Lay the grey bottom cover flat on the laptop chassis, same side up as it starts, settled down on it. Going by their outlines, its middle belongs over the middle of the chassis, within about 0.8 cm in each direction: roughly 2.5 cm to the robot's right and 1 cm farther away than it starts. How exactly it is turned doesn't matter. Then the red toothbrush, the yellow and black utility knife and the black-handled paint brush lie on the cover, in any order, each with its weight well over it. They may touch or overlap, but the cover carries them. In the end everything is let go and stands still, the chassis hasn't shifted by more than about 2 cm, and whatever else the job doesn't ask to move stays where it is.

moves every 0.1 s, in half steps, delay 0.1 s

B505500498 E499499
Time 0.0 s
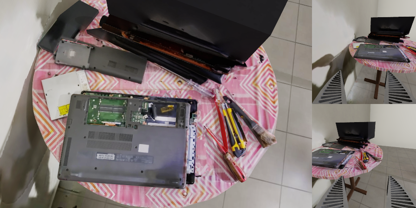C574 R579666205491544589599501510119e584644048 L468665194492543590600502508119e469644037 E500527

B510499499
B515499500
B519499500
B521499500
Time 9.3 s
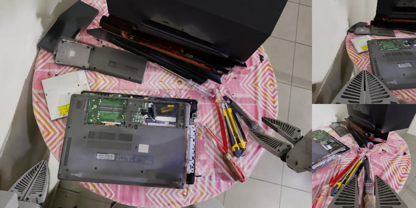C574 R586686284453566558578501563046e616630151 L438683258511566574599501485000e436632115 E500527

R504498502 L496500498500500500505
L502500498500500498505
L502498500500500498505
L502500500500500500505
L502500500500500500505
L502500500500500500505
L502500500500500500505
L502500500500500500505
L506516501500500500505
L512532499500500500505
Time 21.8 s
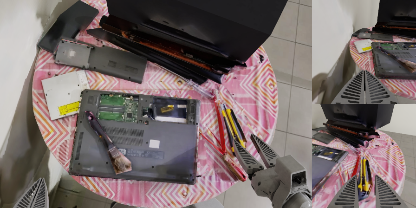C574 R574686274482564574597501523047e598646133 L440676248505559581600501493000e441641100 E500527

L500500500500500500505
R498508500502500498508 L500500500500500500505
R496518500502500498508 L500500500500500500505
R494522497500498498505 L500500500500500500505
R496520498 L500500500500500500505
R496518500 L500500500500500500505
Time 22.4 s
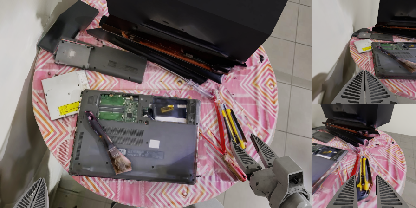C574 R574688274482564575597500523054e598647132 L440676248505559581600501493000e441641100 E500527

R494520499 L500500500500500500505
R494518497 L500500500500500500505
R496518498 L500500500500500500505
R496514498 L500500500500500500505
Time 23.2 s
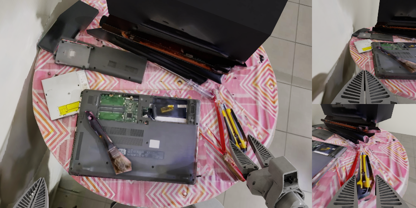C574 R574693274482563575597500523050e599647131 L440676248505559581600501493000e441641100 E500527

R496500498498500498494e514498503 L500500498500500500505
R498500500500498498460 L500500500500500500505
R496500500500498500460 L500500500500500500505
R496488500500500500460 L500500500500500500505
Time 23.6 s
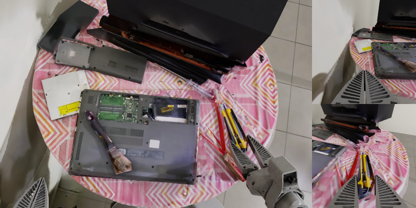C574 R574693274482564575597500523048e600647131 L440676248505559581600501493000e441641100 E500527

R498474500 L500500500500500500505
R494448499 L500500500500500500505
R500428502 L500500500500500500505
R498438502 L500500500500500500505
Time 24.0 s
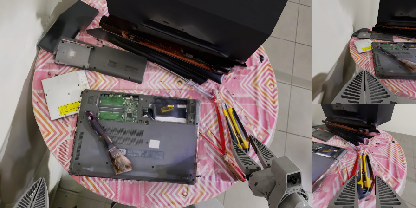C574 R574687274482564575597500523048e600646133 L440676248505559581600501493000e441641100 E500527

R498454502 L500500500500500500505
R496474500 L500500500500500500505
R498486502 L500500500500500500505
R498494500e512498503 L500500500500500500505
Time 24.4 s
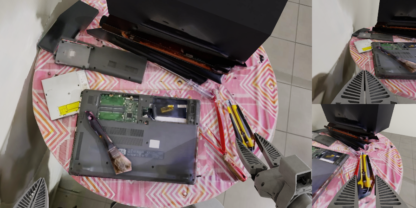C574 R574680274482564575597500523048e599645135 L440676248505559581600501493000e441641100 E500527

R498494500 L500500500500500500505
R502494502 L500500500500500500505
R496496502 L500500500500500500505
R496496502 L500500500500500500505
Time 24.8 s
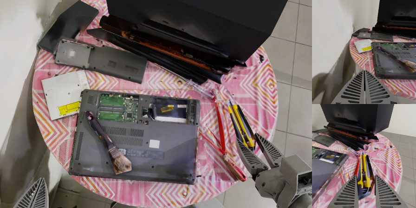C574 R574680274482564575597500523048e600645136 L440676248505559581600501493000e441641100 E500527

R496498502 L500500500500500500505
L500500500500500500505
L500498500500500500505
L500498500500500500505
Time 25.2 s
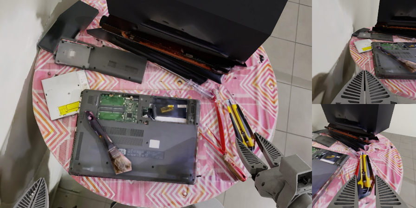C574 R574680274482564575597500523048e600645136 L440676248505559580600501493000e441641100 E500527

L500500500500500500505
L500500498500500500505
R484500499500498500490 L500500498500500500505
R468498497500494500490 L500500500500500500505
R434498494500490500490 L500500500500500500505
R408498492500488500490 L500500500500500500505
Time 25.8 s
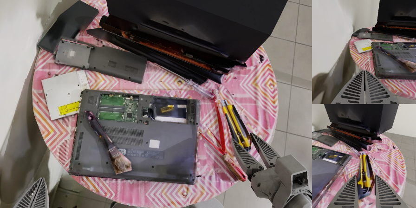C574 R569680274480564574597500526048e599644136 L440676248505559581600501493000e441641100 E500527

R386496492500486500490 L500500500500500500505
R380494494500486500490 L500498500500500500505
R374492493500484502490e470488519 L500498500500500500505
R374492493500484502490e472486522 L500500500500500500505
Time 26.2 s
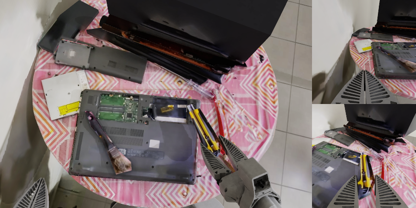C574 R545680271472565571593500536048e592643138 L440676248505559580600501493000e441641100 E500527

R378490495502484500490 L500498500500500500505
R372490495502484500490 L500498500500500500505
R378492495502484502490 L500498500500500500505
R384492496500484502490 L500498500500500500505
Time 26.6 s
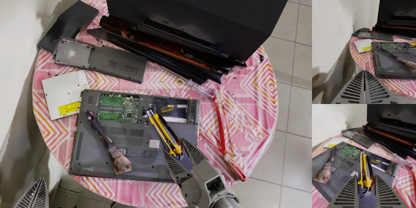C574 R520680269464564567588500547048e585640142 L440676248505559580600501494000e441641100 E500527

R412508498500488500490 L500500500500500500505
R434518500502492500490 L500498500502500500505
R468524501 L500498500502500500505
R490522501 L500498500500500500505
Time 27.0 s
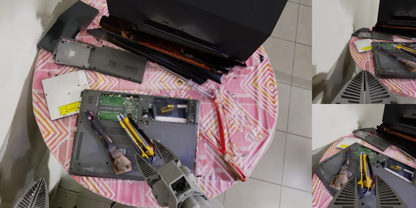C574 R503683268458564564584500554048e579637145 L440676247505559580600501493000e441641100 E500527

R500518502 L500498502500500500505
R500518498 L500500500500500500505
R502512498500500500516 L500502500500500500505
R502506498500500500516 L500502500500500500505
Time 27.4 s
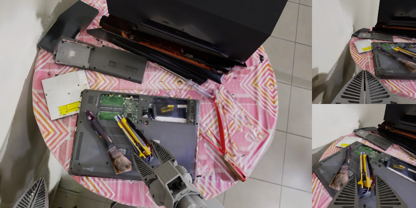C574 R502686268458564564584500554048e579638144 L440676248505559581600501494000e441641100 E500527

R502504500500500500514 L500500500500500500505
R502504500 L500500500500500500505
R502504498 L500500500500500500505
R502504498 L500500500500500500505
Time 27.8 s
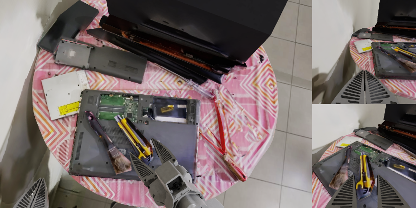C574 R502686268458564565584501554060e579638144 L440676248505559581600501494000e441641100 E500527

L500500500500500500505
L500500500500500500505
L500500500500500500505
L500500500500500500505
L500500500500500500505
R504480498 L500500500500500500505
R506462495 L500500500500500500505
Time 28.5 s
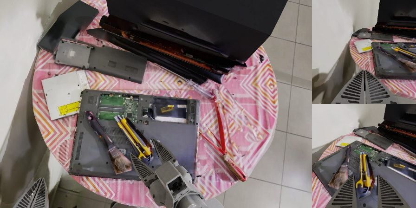C574 R502686268458564564584500555060e579638144 L440676248505559581600501494000e441641100 E500527

R543458508498510500467 L500500500500500500505
R579460519498518500467 L500500500500500500505
R606484529498524500485 L500500500500500500505
R619506537496528500500 L500500500500500500505
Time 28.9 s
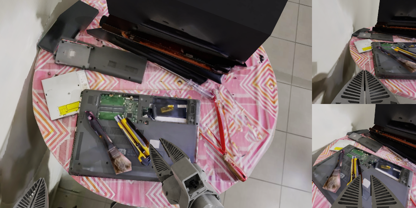C574 R514679271464564568588500547025e580638145 L440676248505559580600501494000e441641100 E500527

R631516542496530498500 L500500500500500500505
R629516543496528498500 L500500500500500500505
R631518542496528498500 L500500500500500500505
R631514544496530498500 L500498500500500500505
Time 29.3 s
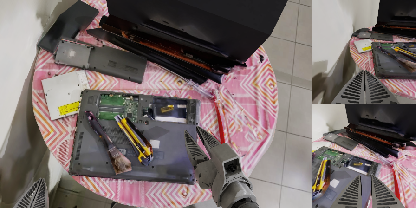C574 R539681280479566572596500528027e582638145 L440676248505559580600501494000e441641100 E500527

R605516537498526500500 L500498500500500500505
R580514531498520500500e513492513 L500500500500500500505
R547518518500512500500e517496510 L500500500500500500505
R529518515 L500500500500500500505
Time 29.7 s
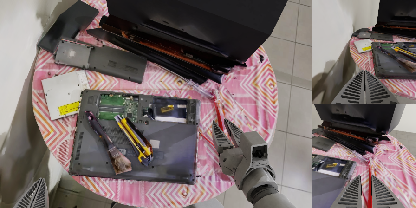C574 R559685286491567573599500512027e584637147 L440676248505559580600501494000e441641100 E500527

R508514505 L500500500500500500505
R502508500 L500500500500500500505
L500500500500500500505
L500500500500500500505
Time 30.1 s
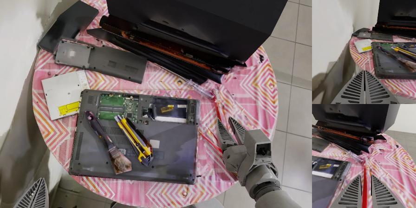C574 R562687288492567574599499511027e586637147 L440676248505559580600501493000e441641100 E500527

L500498500500500500505
L500498500500500500505
L500500500500500500505
L500500498500500500505
L500500498500500500505
L500500498500500500505
R498504502 L500500500500500500505
R498510504 L500500500500500500505
R500510504 L500500500500500500505
R501508506500500500500 L500498500500500500505
R503508508 L500498500500500500505
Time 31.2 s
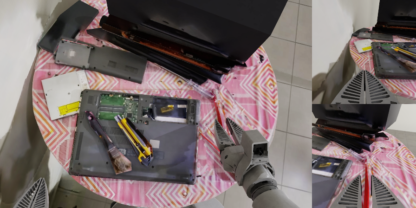C574 R561689288492567574599500511027e586637147 L440676248505559580600501493000e441641100 E500527

R505502506 L500500500500500500505
R504502504 L500500500500500500505
R504506504 L500500500500500500505
R504510504 L500500500500500500505
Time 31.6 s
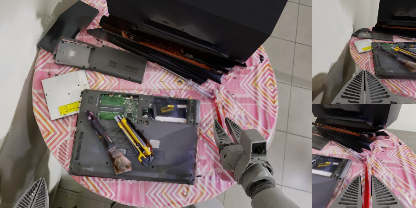C574 R560691288491567573599501511027e586637147 L440676248505559580600501493000e441641100 E500527

R504506504 L500500500500500500505
R504506502 L500500500500500500505
R504508502 L500500500500500500505
R504504502 L500500500500500500505
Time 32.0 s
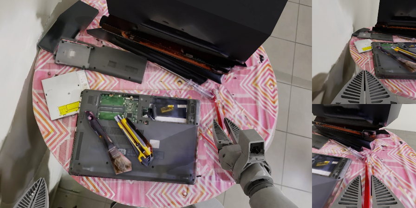C574 R560693289491567574599501511027e586637147 L440676248505559580600501493000e441641100 E500527

R504504500 L500500500500500500505
R504504500 L500500500500500500505
R504506500 L500500500500500500505
R504508500 L500500500500500500505
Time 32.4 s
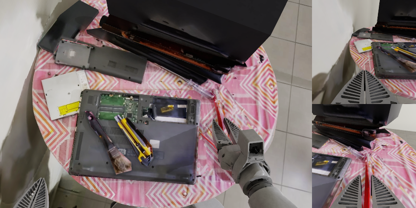C574 R560694289491567574599501511027e586637147 L440676248505559580600501493000e441641100 E500527

R500500500 L500500500500500500505
R500500500500500500500 L500500500500500500505
L500500500500500500505
R500496502 L500500500500500500505
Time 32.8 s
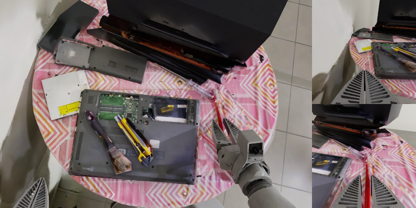C574 R560694289491567574599501511027e586637147 L440676248505559580600501493000e441641100 E500527

L500500500500500500505
R508498501500500500490 L500500500500500500505
R514498501500502498490 L500500500500500500505
R512498503500502498489 L500500500500500500505
R506498501500500500495 L500500500500500500505
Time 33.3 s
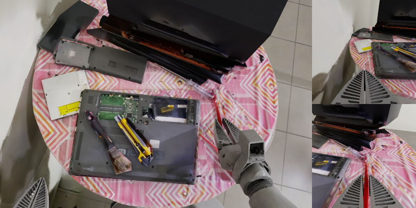C574 R561694289492567574599500511015e586637147 L440676248505559580600501493000e441641100 E500527

R504498500500500500495 L500500500500500500505
R504496500 L500500500500500500505
R504498500 L500500500500500500505
R504498500 L500500500500500500505
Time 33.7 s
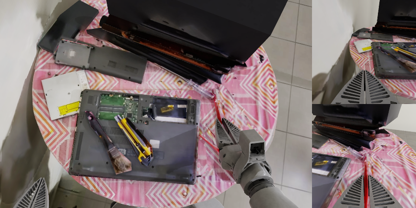C574 R561693289491567574599500511012e587637147 L440676248505559580600501493000e441641100 E500527

R512496503 L500500500500500500505
R521494508 L500500500500500500505
R517478508500500500489 L500500500500500500505
R512464505500500500489 L500500500500500500505
R506446505502500500490 L500500500500500500505
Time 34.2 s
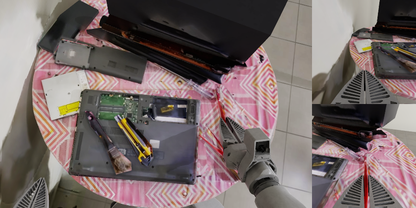C574 R564691289492567574599500511011e588637148 L440676248505559580600501493000e441641100 E500527

R504436504 L500500500500500500505
R500446502 L500500500500500500505
R496462502 L500500500500500500505
R498480502 L500500500500500500505
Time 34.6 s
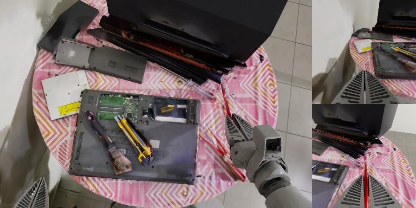C574 R565682290492567574599500511011e588635150 L440676248505559580600501493000e441641100 E500527

R498490502 L500500500500500500505
R498494502 L500500500500500500505
R500496502 L500500500500500500505
R500496502 L500500500500500500505
L500500500500500500505
L500500500500500500505
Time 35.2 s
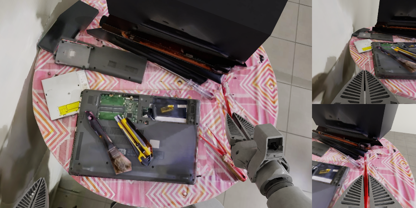C574 R564680290492567574599500511011e587635150 L440676248505559580600501493000e441641100 E500527

L500500500500500500505
L500500500500500500505
L500500500500500500505
R483500492500496500490 L500500500500500500505
R465500483500492500490 L500500500500500500505
R427500466500480500490 L500500500500500500505
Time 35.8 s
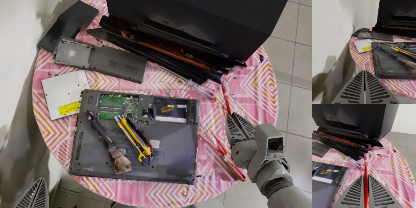C574 R563679289491566574599500512011e587635150 L440676248505559580600501493000e441641100 E500527

R398502451498472500490 L500500500500500500505
R387502442498470500490 L500498500500500500505
R379502437500468500490 L500498500500500500505
R377504437500466500490e519506494 L500500500500500500505
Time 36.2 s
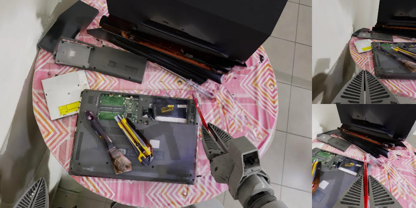C574 R542678280477566571595501531011e588637148 L440676248505559580600501493000e441641100 E500527

R385506440500466500490e520500502 L500500500500500500505
R421508465502476498490 L500500500500500500505
R438516475502482500490 L500500498500500500505
R469526487502492500490 L500500500500500500505
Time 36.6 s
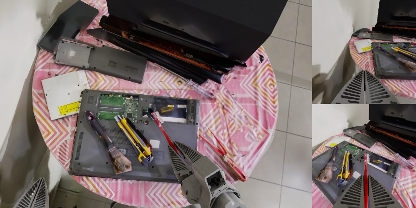C574 R520681269462567564586502550011e590638147 L440676248505559580600501493000e441641100 E500527

R492530499 L500500500500500500505
R498530500 L500500500500500500505
R500524498 L500500500500500500505
R502516498500500498515e512500501 L500500500500500500505
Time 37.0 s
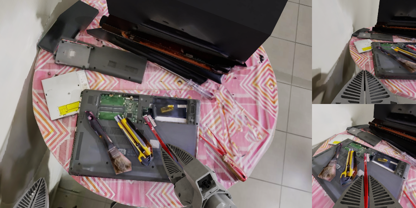C574 R518685268460566564586502552011e590639146 L440676248505559580600501493000e441641100 E500527

R500510498500500498515e512498503 L500500500500500500505
R504502504500500498513 L500500500500500500505
R502500502 L500500500500500500505
L500500500500500500505
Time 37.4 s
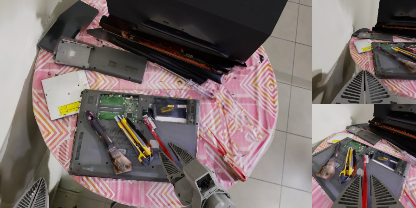C574 R518686268461567563586501552024e591638146 L440676248505559580600501493000e441641100 E500527

R498504498 L500500500500500500505
R498504498 L500500500500500500505
L500500500500500500505
L500500500500500500505
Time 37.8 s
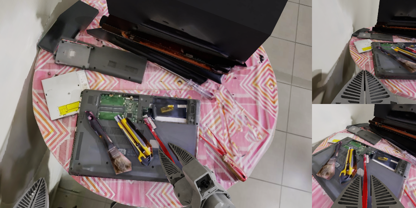C574 R518686268461567563585501552024e592638146 L440676248505559580600501493000e441641100 E500527

L500500500500500500505
L500500500500500500505
L500500500500500500505
R502480496 L500500500500500500505
R505462492 L500500500500500500505
R521438470508500505540 L500500500500500500505
R533426445513500509540 L500500500500500500505
R544450428513500509529 L500500500500500500505
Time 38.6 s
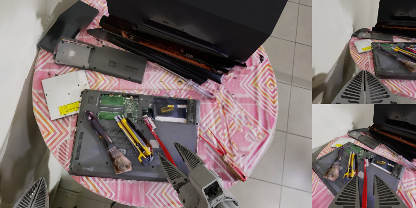C574 R520676264460563566585501552050e595640144 L440676248505559580600501493000e441641100 E500527

R545470426513500509511e581536421 L500500500500500500505
R535486443509500507505e572522438 L500500500500500500505
R531490467508502503500 L500500500500500500505
R517494485 L500500500500500500505
